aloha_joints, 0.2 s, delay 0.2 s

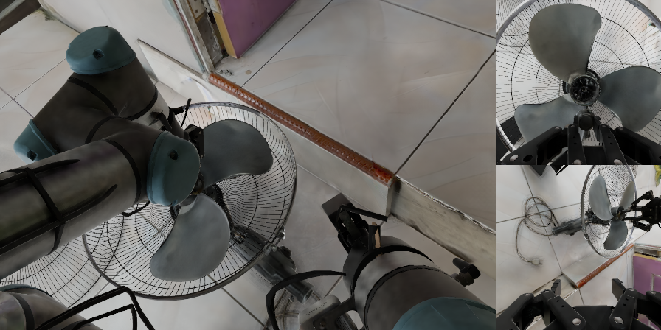R joints 139 -120 147 -149 -108 98, 197 -1 369, 57 18 -80, 63 52 57, 83. L joints 70 -100 137 -126 -95 -261, 350 292 252, -4 -8 -100, 87 -50 0, 27. Camera -1 4 873, 51 25 -82, 13 -97 -21
[1.214, -1.747, 2.400, -2.206, -1.660, -4.548, 0.31, 2.422, -2.093, 2.562, -2.604, -1.886, 1.717, 0.95]

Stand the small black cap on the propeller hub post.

[1.323, -1.652, 2.374, -2.266, -1.657, -4.437, 0.00, 2.422, -2.093, 2.562, -2.604, -1.886, 1.717, 0.95]
